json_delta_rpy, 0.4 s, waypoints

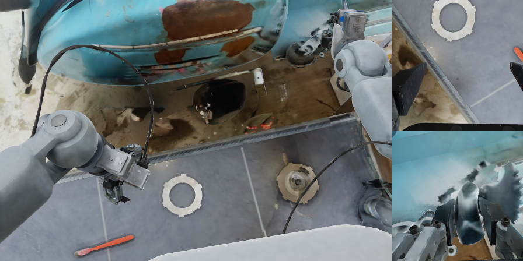R 663 -427 137, 66 -18 -73, -17 -98 8, 29. L 328 130 185, -9 -27 -96, -85 53 -7, 89. Camera 100 29 1191, 31 -5 -95, -15 -99 0

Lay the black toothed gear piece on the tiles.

{"right": {"position": {"x": 0.8, "y": 3.6, "z": 44.0}, "rotation": {"roll": 0.2, "pitch": -0.6, "yaw": 0.0}, "grip": 0.00}, "left": {"position": {"x": 0.0, "y": 0.1, "z": 0.0}, "rotation": {"roll": -0.1, "pitch": 0.1, "yaw": 0.1}}}
